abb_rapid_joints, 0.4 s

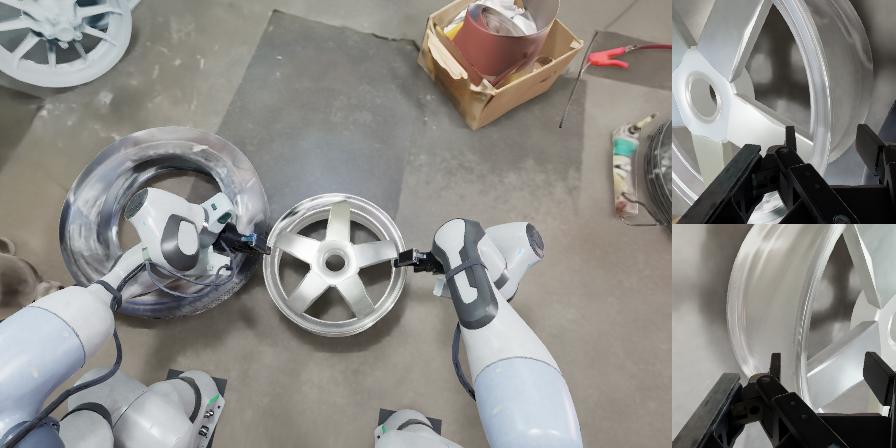R joints -9 -9 4 -144 40 121 -34, 420 -215 187, -6 55 -83, -5 83 55, 66. L joints -20 -17 15 -154 -41 135 21, 396 164 186, 2 -54 -84, -5 84 -54, 51. Camera 188 -71 1161, 31 5 -95, 17 -99 0
T_ROB_R: MoveAbsJ [-8.6,-9.0,4.1,-143.9,40.4,121.2,-34.3], vmax, fine, tool0;
T_ROB_R: g_MoveTo 65.5;
T_ROB_L: MoveAbsJ [-20.4,-17.5,15.5,-153.7,-40.7,135.0,20.7], vmax, fine, tool0;
T_ROB_L: g_MoveTo 51.0;

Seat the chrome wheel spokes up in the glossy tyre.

T_ROB_R: MoveAbsJ [-8.2,-9.3,3.3,-144.6,41.0,122.5,-35.0], vmax, fine, tool0;
T_ROB_R: g_MoveTo 65.3;
T_ROB_L: MoveAbsJ [-20.5,-17.7,15.2,-154.4,-41.8,135.8,20.9], vmax, fine, tool0;
T_ROB_L: g_MoveTo 50.6;
